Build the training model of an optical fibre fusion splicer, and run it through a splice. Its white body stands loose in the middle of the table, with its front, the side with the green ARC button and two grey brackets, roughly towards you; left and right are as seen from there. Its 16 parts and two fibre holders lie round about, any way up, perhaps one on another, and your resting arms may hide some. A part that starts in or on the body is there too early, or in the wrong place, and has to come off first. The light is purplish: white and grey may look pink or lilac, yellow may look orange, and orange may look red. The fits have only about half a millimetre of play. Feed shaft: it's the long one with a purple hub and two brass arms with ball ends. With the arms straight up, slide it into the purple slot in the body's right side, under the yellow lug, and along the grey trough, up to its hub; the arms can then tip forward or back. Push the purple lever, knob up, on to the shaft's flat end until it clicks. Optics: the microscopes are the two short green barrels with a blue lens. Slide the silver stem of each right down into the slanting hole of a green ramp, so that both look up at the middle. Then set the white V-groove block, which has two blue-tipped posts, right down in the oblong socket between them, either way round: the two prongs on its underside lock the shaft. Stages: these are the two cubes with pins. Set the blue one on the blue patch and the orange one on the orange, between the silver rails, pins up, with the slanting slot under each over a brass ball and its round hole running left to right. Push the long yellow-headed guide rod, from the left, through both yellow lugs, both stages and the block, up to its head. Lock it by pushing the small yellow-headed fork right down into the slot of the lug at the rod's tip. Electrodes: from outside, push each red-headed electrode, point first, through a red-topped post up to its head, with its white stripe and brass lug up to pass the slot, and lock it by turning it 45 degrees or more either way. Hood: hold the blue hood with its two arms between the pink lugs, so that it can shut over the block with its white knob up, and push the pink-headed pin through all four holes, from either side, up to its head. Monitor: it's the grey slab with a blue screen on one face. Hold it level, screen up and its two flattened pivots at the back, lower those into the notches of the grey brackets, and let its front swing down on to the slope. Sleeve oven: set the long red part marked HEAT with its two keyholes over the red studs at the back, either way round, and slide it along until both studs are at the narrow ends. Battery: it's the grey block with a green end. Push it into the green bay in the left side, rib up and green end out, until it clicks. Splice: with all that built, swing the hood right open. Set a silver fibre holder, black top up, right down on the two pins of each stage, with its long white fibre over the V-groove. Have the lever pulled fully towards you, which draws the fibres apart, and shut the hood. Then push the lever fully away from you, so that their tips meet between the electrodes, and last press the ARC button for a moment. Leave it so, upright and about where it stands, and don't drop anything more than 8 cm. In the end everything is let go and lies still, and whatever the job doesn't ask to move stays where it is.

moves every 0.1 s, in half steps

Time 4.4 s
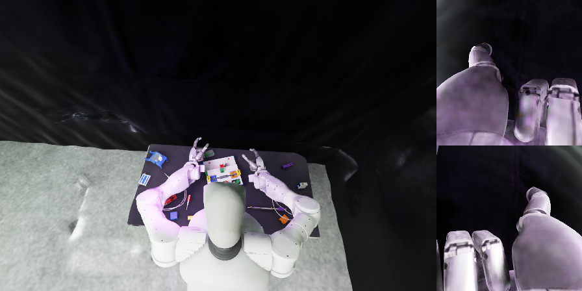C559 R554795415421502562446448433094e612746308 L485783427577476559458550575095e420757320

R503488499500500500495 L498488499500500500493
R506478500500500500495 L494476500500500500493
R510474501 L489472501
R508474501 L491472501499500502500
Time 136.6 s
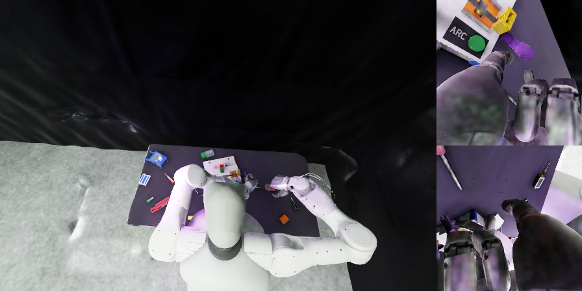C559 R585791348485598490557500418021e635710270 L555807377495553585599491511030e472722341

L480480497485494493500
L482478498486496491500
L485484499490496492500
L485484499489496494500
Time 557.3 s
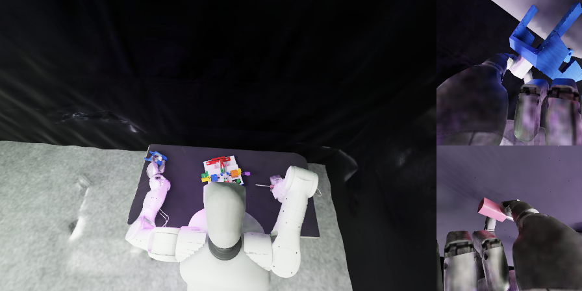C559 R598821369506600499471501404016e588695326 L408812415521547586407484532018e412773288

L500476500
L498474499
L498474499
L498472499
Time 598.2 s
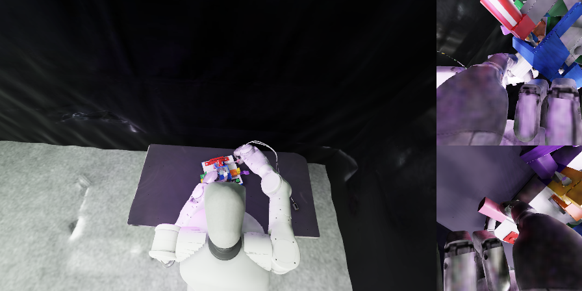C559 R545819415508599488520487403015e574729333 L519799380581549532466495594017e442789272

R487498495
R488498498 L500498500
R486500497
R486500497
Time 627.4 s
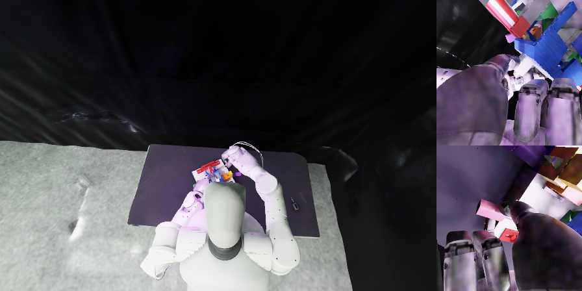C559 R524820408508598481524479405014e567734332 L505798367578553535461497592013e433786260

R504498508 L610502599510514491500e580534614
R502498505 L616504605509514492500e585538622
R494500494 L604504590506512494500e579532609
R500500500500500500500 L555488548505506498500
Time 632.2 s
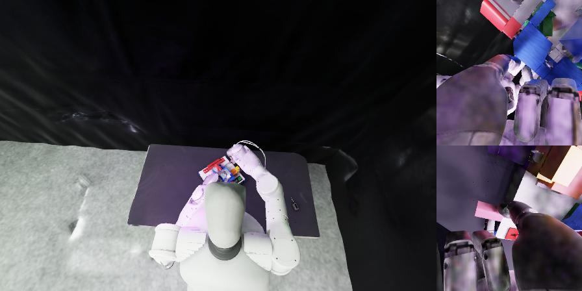C559 R534819415514598487519485403013e568734332 L521800376583548528470496595010e441789270

R491502495 L495508502
R490502492 L496508501
R490502492 L496508501
R491502495 L495508502
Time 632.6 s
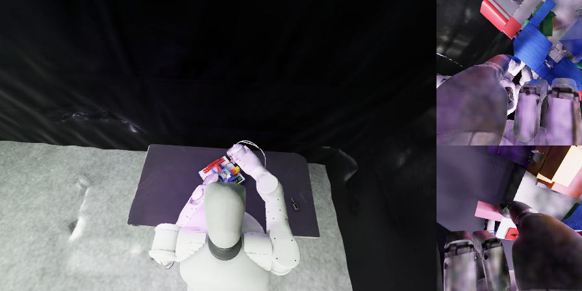C559 R534819415514598487519485403013e568734332 L521800376583548528470496595010e441789270

R491502495 L495508502
R490502492 L496508501
R490502492 L496508501
R491502495 L495508502
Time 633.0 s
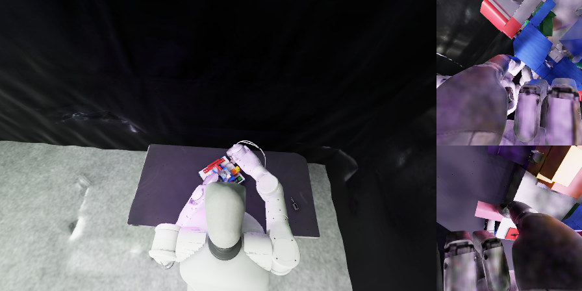C559 R534819415514598487519485403013e568734332 L521800376583548528470496595010e441789270

R491502495 L495508502
R490502492 L496508501
R490502492 L496508501
R495502496 L495508502
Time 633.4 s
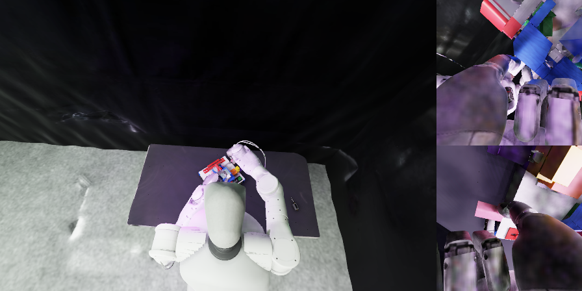C559 R534819415514598487519485403013e568734332 L521800376583548528470496595010e441789270

R501502498 L495508502
R503502499 L496508501
R504502499 L496508501
R506502500 L495508502
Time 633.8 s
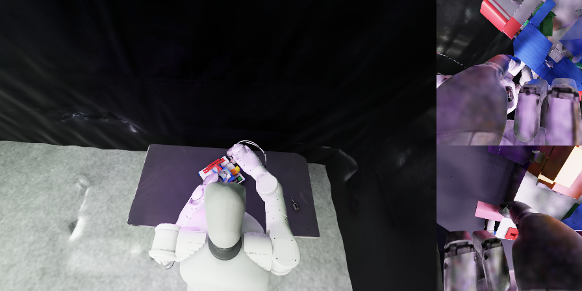C559 R534819415512598487520484403013e568734332 L521800376583548528470496595010e441789270

R508500501 L495508502
R508500501 L496508501
R509502503 L496508501
R511502504 L495508502
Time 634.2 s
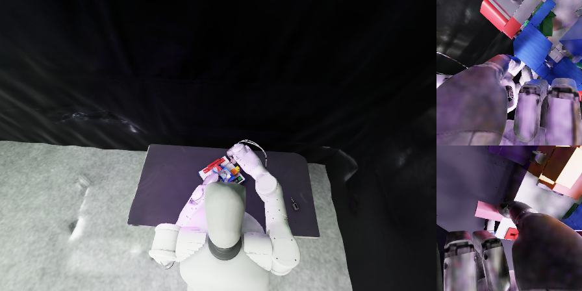C559 R534819415511598486521484404013e567735332 L521800376583548528470496595010e441789270

R513500505 L495508502
R515500505 L495508502
R517500506 L495508502
R517500506 L496508501
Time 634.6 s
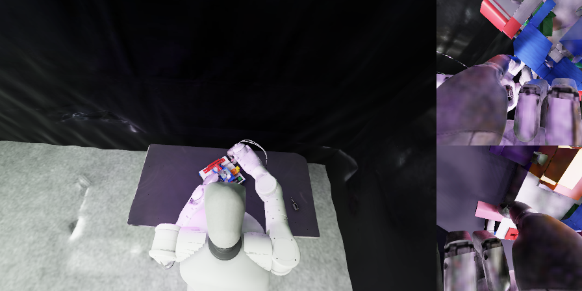C559 R535819415511598486521483404013e567735332 L521800376583548528470496595010e441789270

R518500508 L496508501
R515500507 L495508502
R502502501 L495508502
L493508502
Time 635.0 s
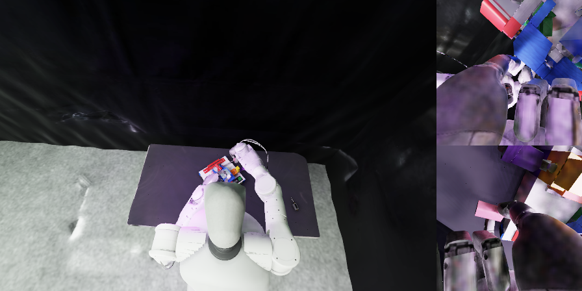C559 R538819417512598486519484403013e566736332 L521800376583548528470496595010e441789270

L493508502
L496508501
L496508501
L495508502
L495508502
L495508502
L495508502
L496508501
L496508501
L493508502
L493508502
L495508502
L496508501
L496508501
L495508502
L495508502
L495508502
L495508502
L496508501
L496508501
L493508502
L493508502
L496508501
L496508501
L495508502
R501500503497498497500 L495508502
L495508502
R497500497 L495508502
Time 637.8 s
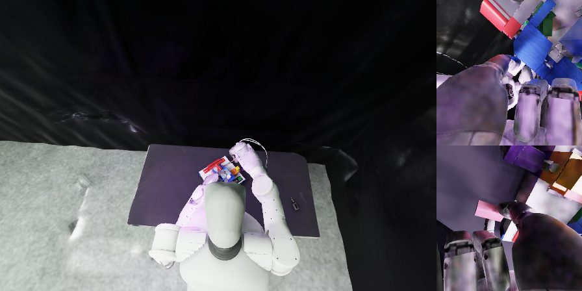C559 R538819417514598485520482404013e563737331 L521800376583548528470496595010e441789270

L496508501
L496508501
L493508502
L493508502
L496508501
L496508501
L495508502
L495508502
L496508501
L496508501
L495508502
L493508502
L495508502
L496508501
L496508501
L495508502
L493508502
L496508501
L496508501
L495508502
L495508502
L496508501
L496508501
L493508502
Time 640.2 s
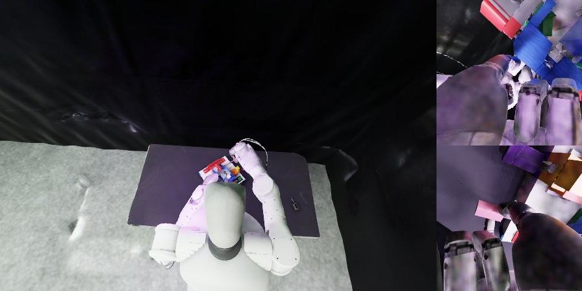C559 R538819417514598485520482404013e564737332 L521800376583548528470496595010e441789270

R504500501500504500500 L495508502499498502522
R510500501500506500500 L496508501499498502522
R512498502500508500500 L499508497497502501511
R514498503500508500500 L501506496
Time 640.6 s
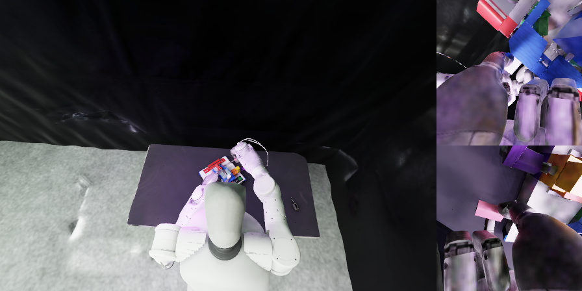C559 R540819417513598484516482403013e566736332 L520801376583548528470496595029e441789270

R511488498500508500500 L495502496
R511478493501510498500 L489498496
R510478495501510498500 L485498499
R510480495500510500500 L485494499
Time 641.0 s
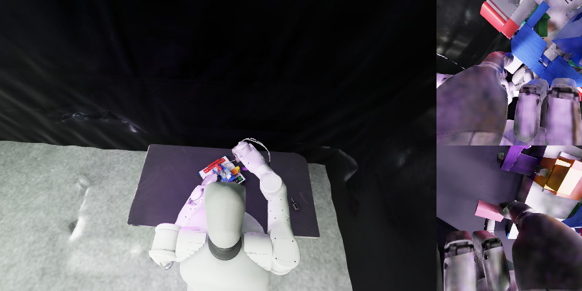C559 R542816416513598484509482402013e572732332 L519801375583549527471497596030e440789269

R508478494500510500500 L484490499
R510478497500510500500 L484492499
R508482496500508500500 L485494499
R508480494500508500500 L484488499
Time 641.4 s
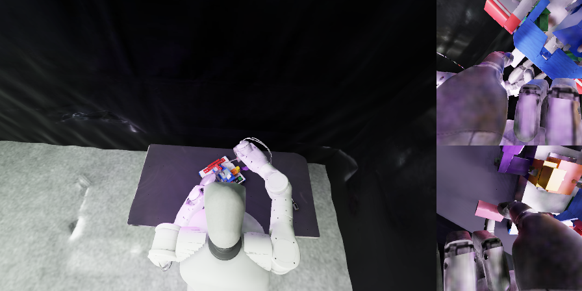C559 R543811415511598483503482402013e577729332 L517799374583548527471497596030e438788268

R508476494500510500500 L480484497
R510474495500512500500 L478484497
R506486496500506500500 L484490499
R503496499 L489496501
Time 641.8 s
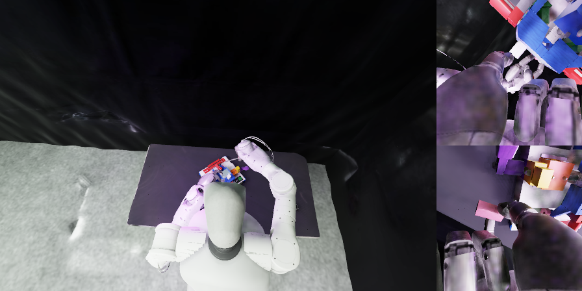C559 R545807414510598482496482402013e581726332 L513795373583548527471497596030e436788267

L491496501
L491496501
L491496501
L491496501
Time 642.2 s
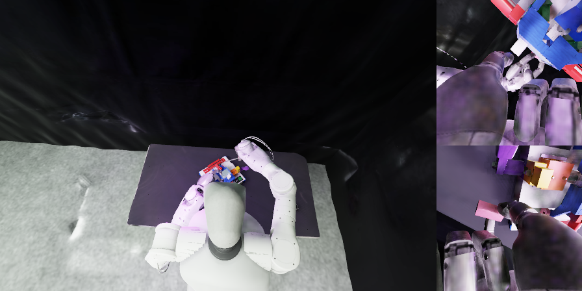C559 R545807414510598482496482402013e581726332 L512794373583548527471497596030e435787266

L491496501
L491498501
L491498501
L491496501
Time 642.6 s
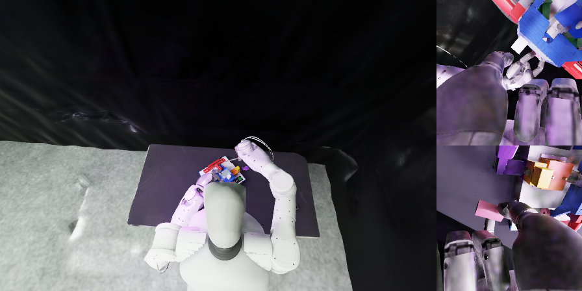C559 R545807414510598482496482402013e581726332 L511793372583548527471497596030e434787266

L491496501
L491496501
L491496501
L495500502
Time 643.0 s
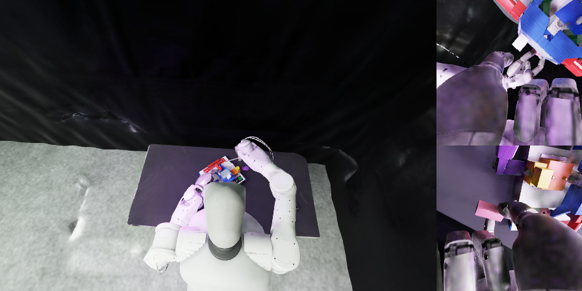C559 R545807414510598482496482402013e581726332 L510792372583548527471497596030e434787266

L497502503
L495500502
L495500502
L497500503
hold
L497502503
L497502503
L497500503
L497500501
L495500502
L497500503
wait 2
R513500500
R523500500
R527498501503500499500
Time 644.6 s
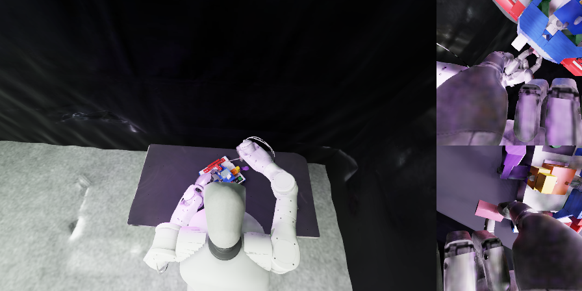C559 R548807414510598482496482402013e583725331 L510792372583549527471497596030e434787266

R527498501
R529498501504500501500
R527498501
R529496501
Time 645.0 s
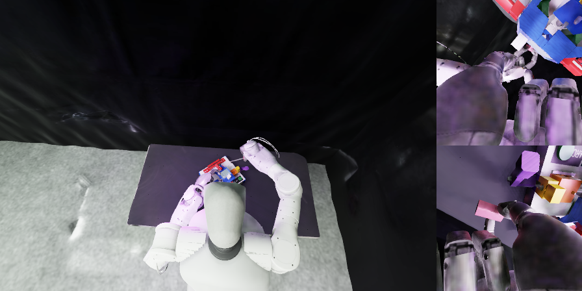C559 R554806414510598484496484401013e588724330 L510792372583549527470497595030e434787266

R521498501503500499500
R521498501
R525498502
R527498501503500499500
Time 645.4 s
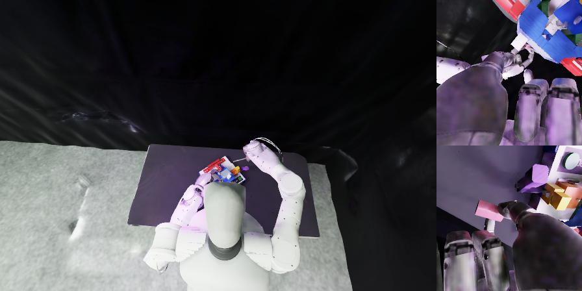C559 R558806414511598485496485401013e590724329 L510792372583549527470497595030e434787266

R527498501
R529498501504502501500
R527498501
R529498501503500499500
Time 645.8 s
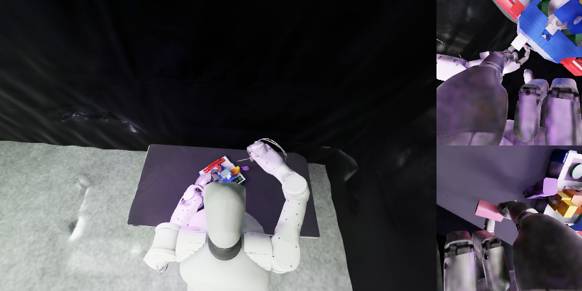C559 R565806414511599487496487401013e595723327 L510792372583549527470497595030e434787266

R521498501
R521500501502500501500
R523500500504500501500
R528500499
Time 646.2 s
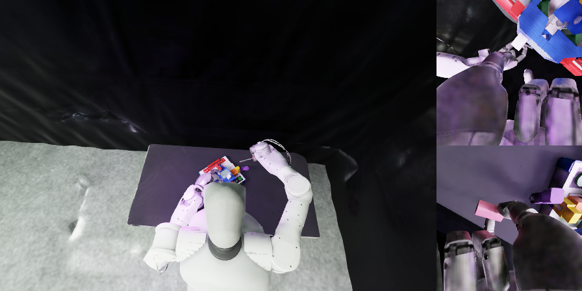C559 R570806413511599488496489401013e598723326 L510792372583549527470497595030e434787266

R527502501504500499500
R527502501
R528500499503500499500
R528500499504500499500
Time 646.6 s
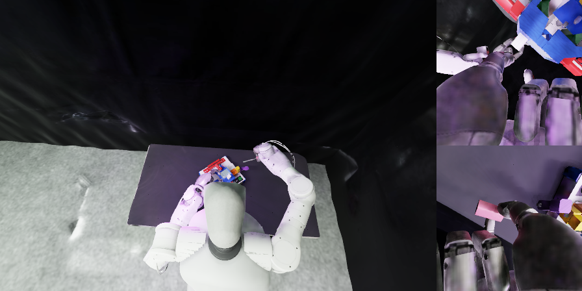C559 R576806413511599491496491400013e601722324 L510792372583549527470497595030e434787266

R521500501
R520502498502500501500
R522506497504498499500
R527508496506498500500
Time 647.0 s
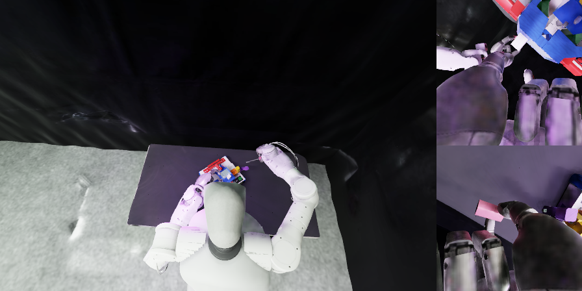C559 R581807413512599494497494400013e604722322 L510792372583549527470497595030e434787266

R527506496
R527506494504500501500
R527506496506500500500
R527508496
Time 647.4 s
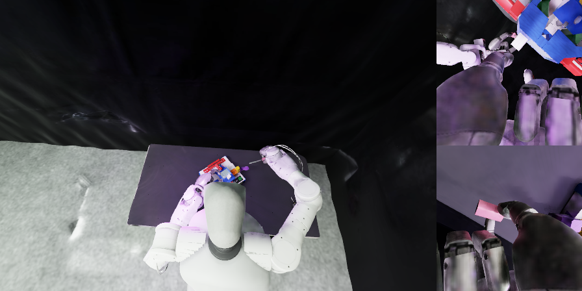C559 R586808412511599497498497400012e607722320 L510792372583549527470497595030e434787266

R520506498
R511512493506498500500
R505520487510498501500
R506524483508500501500e514500490
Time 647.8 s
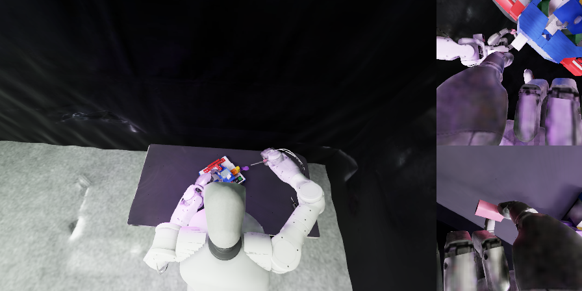C559 R589812410511599502498502400012e610723317 L510792372583549527470497595030e434787266

R505522485508498501500e510500491
R505520487508498501500
R505524485508500501500
R503514492
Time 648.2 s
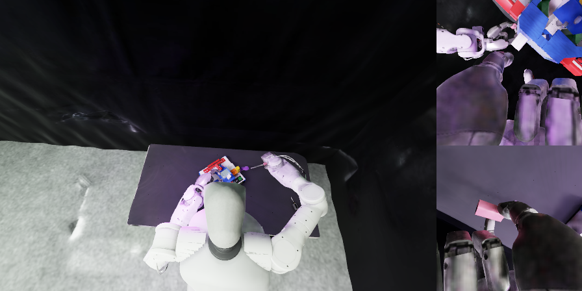C559 R590816407510599507499507400012e612724315 L510792372583549527470497595030e434787266

R493510496
R483514494504498501500
R479518493
R481516494
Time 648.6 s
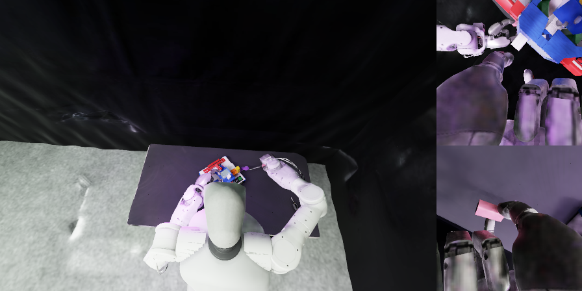C559 R587819405510599509500509400012e612726315 L510792372583549527470497595030e434787266

R480514495504500501500
R485512495
R487510495
R486510497
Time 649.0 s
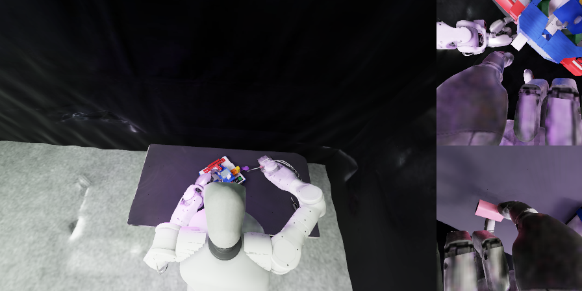C559 R584821404510599510500510401012e612727316 L510792372583549527470497595030e434787266

R487510495502500501500
R491506497
R496508501
R497510501
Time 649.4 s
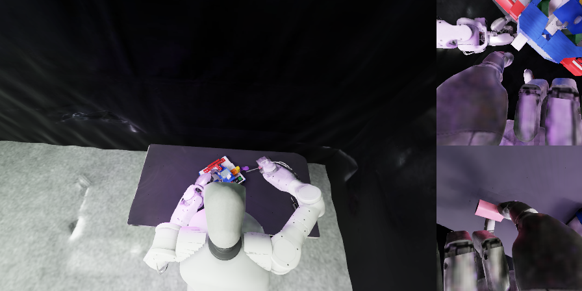C559 R582824404509599511500511401012e611728316 L510792372583549527470497595030e434787266

R498510499
R498508499
R497508501
R499508502502498501500
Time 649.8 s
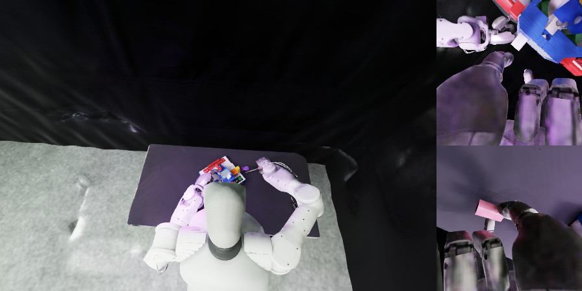C559 R582825404509599511500511401012e610729316 L510792372583549527470497595030e434787266

R498508499
R498506499
R497506501
R497508501
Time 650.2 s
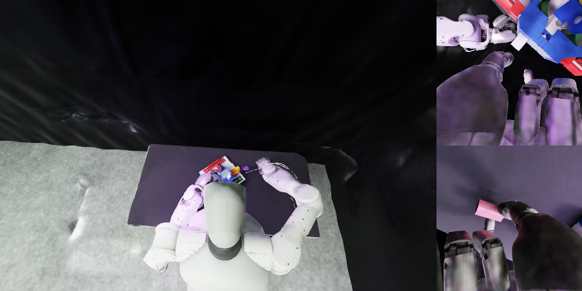C559 R582827404509599512501512401012e610730317 L510792372583549527470497595030e434787266

R498508499
R498504499
R499504502
R499506502
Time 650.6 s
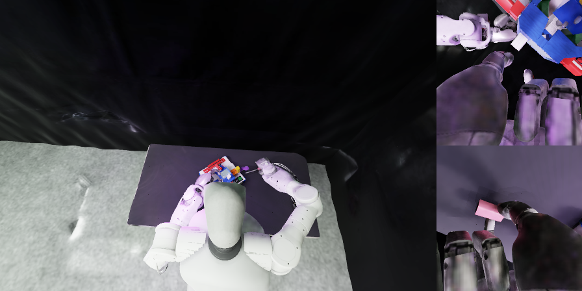C559 R582828404509599512501512401012e609731317 L510792372583549527470497595030e434787266

R498508499
R498506499
hold
hold
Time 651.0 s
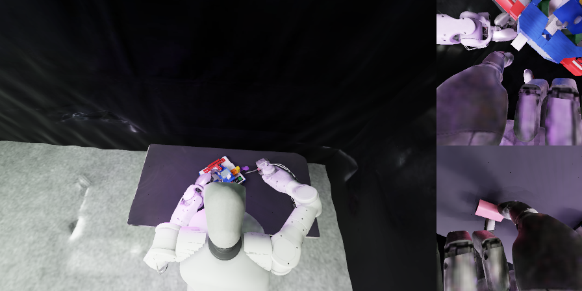C559 R582829404509599512501512401012e609732317 L510792372583549527470497595030e434787266

hold
hold
R499500502500500500518
R500500500500500500518
R498500499500500500508
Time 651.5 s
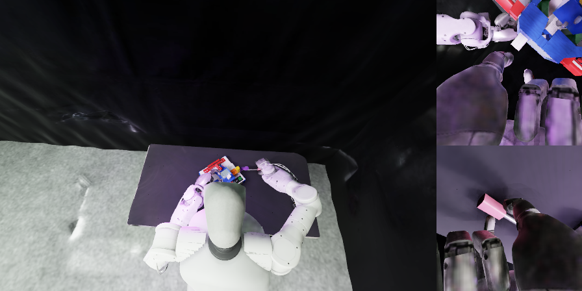C559 R582829404509599512501512401024e609732317 L510792372583549527470497595030e434787266

hold
hold
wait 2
R501490498
R499480497
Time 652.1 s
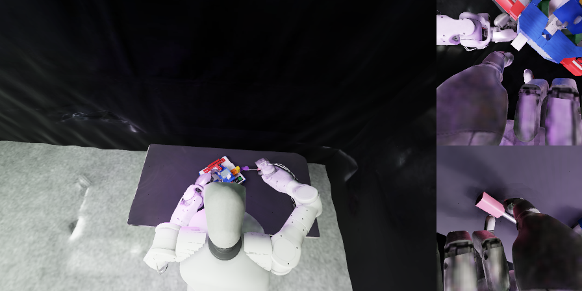C559 R581828403509599512501512401026e609731317 L510792372583549527470497595030e434787266

R501474498
R501474498
R501476498
R499476497500502500505
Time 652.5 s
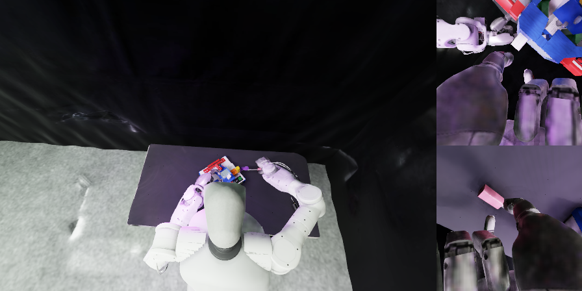C559 R581822403509599512501512401027e612727315 L510792372583549527470497595030e434787266

R499472497500502500505
R499472497
R501482498
R503494499
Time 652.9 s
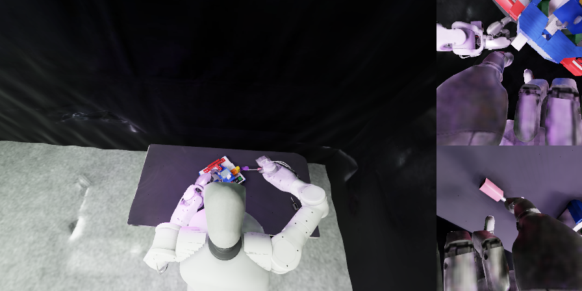C559 R580818402509599512501512401030e613725315 L510792372583549527470497595030e434787266

hold
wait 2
R496502501498500489500
R492504504494500479500
R490502505496500480500
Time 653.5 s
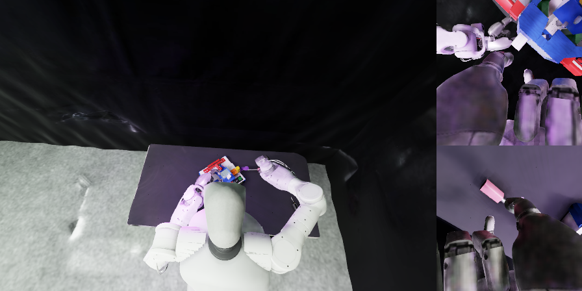C559 R580818403519598509501509400030e610724317 L510792372583549527470497595030e434787266

R492502504498500482500
R492502504496500482500
R492502504496502482500
R493502502498500487500
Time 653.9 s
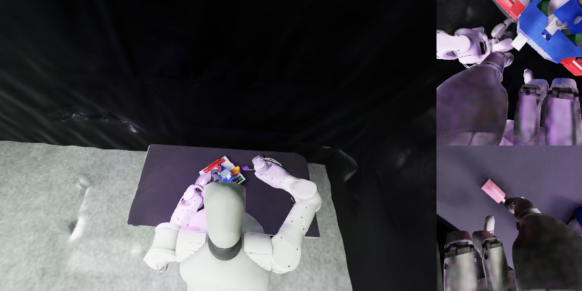C559 R579819403531595507501506400030e605724321 L510792372583549527470497595030e434787266

R493502502496500486500
R494502504496502482500
R490502503496500482500
R493504502496500486500
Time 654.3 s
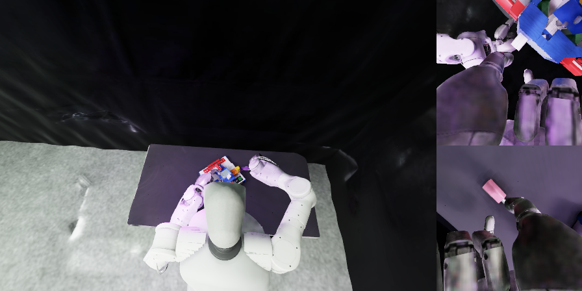C559 R578819404543590504501503400030e600725324 L510792372583549527470497595030e434787266

R495504502498500487500
R493504502498500482500
R490502503496502482500
R493502502496502486500
